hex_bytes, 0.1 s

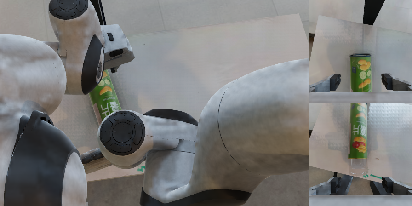R -60 828 191, -4 99 12, 94 0 35, 78. L -145 833 388, 2 100 -1, 94 -1 34, 78. Camera 937, 0 94 35, 100 0 0

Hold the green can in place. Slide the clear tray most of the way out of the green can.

8007FF7FC800800800000800800800800800800000
